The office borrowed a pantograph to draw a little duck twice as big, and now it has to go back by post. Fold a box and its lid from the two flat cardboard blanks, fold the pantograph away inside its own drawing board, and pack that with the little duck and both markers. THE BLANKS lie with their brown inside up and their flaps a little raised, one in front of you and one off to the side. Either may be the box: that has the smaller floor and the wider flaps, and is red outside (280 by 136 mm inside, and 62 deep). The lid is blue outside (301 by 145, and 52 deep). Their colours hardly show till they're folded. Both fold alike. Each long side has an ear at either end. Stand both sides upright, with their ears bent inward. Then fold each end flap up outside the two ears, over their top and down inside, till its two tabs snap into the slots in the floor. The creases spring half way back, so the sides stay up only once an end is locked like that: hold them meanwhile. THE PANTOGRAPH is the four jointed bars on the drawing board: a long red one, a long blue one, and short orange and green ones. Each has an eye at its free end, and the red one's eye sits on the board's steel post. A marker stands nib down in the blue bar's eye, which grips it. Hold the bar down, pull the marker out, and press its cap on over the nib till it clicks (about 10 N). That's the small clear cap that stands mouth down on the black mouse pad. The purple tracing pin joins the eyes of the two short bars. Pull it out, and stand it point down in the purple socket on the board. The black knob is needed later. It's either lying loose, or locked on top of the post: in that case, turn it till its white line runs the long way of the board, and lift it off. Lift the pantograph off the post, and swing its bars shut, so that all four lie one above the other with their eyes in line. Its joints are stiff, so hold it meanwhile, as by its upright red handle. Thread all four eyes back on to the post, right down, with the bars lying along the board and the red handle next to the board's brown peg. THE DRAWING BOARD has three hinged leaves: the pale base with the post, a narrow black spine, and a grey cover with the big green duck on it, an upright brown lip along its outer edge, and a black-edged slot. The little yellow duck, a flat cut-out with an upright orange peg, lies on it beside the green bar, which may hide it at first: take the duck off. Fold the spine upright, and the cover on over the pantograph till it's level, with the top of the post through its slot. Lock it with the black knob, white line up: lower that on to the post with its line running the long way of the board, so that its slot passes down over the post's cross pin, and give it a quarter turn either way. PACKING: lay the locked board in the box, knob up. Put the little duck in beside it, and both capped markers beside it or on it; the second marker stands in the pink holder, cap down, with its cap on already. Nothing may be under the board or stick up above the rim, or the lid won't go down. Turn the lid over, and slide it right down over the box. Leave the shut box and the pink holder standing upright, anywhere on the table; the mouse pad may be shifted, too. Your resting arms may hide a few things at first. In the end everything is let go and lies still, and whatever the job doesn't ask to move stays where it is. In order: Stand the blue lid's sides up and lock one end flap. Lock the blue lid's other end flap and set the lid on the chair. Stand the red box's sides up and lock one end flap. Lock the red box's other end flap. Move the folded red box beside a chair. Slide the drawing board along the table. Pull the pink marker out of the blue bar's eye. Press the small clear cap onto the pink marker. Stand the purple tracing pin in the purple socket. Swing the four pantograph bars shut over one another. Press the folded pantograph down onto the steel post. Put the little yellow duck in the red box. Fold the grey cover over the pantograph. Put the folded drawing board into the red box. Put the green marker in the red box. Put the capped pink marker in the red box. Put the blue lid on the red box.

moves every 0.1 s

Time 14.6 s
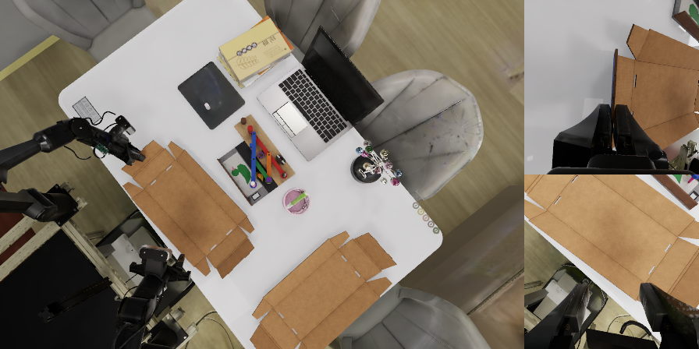C585 R437729213507591541599499484056 L405753289550584477558448438002

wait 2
R501501510499498502500 L500498501503500502499
R503502520499495503500 L500497503506500504499
R505500543500487505500 L500496507512501508499
R507499561501481506500 L500494511517501510499
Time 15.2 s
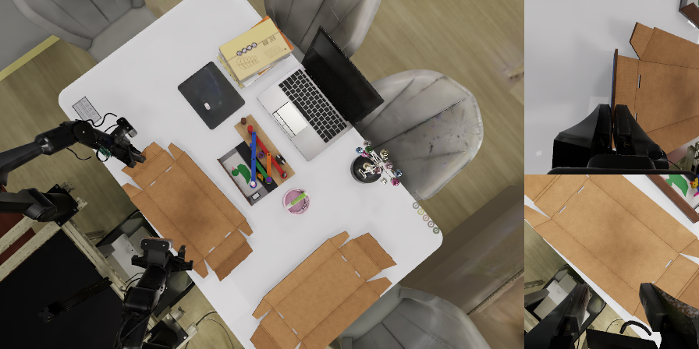C585 R438728222502591541600502492056 L405754288544588480560455434002

R507495573504476507500 L501492514520501511499
R507492576506474507500 L501492516522500511499
R503494550505482505500 L502492516517499507499
R499496523503490504500 L502492515511499502499
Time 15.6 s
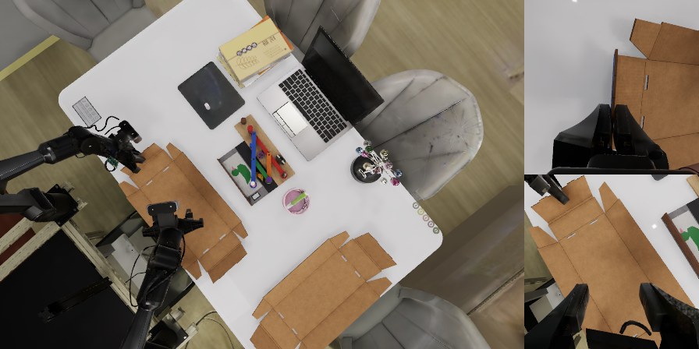C585 R441728244487589544599506516056 L404755288531595492562473426002

R496497504501497503500 L503491515508498499499
R496495499501499503500 L504491514507498497499
R496495499501500503500 L505491514507498497499
R497495499501500503500 L505491514506498497499
